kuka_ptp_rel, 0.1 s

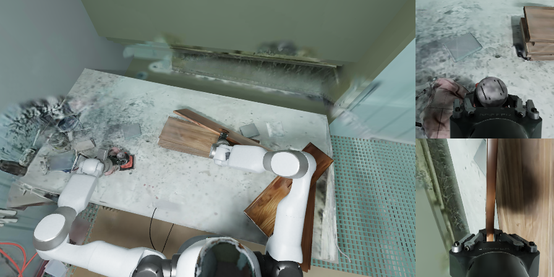R joints -126 -83 67 95 -72 31 -32, 660 -72 261, 74 -6 -67, -61 37 -70, 15. L joints 134 16 -66 -75 -87 26 19, 578 523 149, 55 -16 -82, -27 -96 0, 63. Camera 55 40 1355, 47 -2 -88, -3 -100 1

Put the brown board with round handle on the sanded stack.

R: PTP_REL {A1 -2.91, A2 -1.14, A3 0.96, A4 -1.49, A5 -4.72, A6 -0.20, A7 -0.33}
R: GRIP(0.0)
L: GRIP(22.0)
